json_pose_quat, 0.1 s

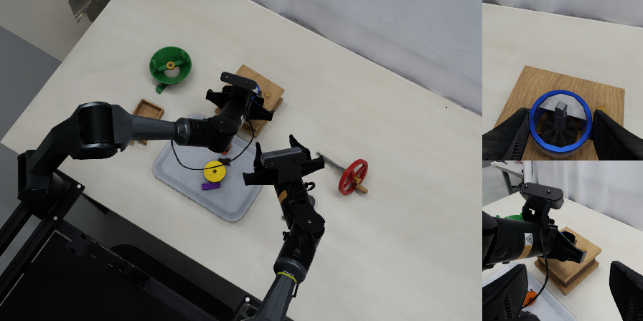R 322 -133 264, 64 65 -41, 71 -70 0, 65. L 451 16 122, 76 17 -63, 21 -98 -1, 51. Camera -31 -272 1307, 26 17 -95, 54 -84 0
{"right": {"position": [0.322, -0.133, 0.264], "rotation": [0.211, -0.775, -0.323, -0.501], "gripper": 0.065}, "left": {"position": [0.451, 0.016, 0.122], "rotation": [0.052, -0.897, -0.093, -0.429], "gripper": 0.051}}

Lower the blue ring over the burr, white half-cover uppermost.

{"right": {"rotation": [0.212, -0.775, -0.322, -0.501]}, "left": {"position": [0.452, 0.016, 0.113], "rotation": [0.053, -0.898, -0.096, -0.426], "gripper": 0.040}}
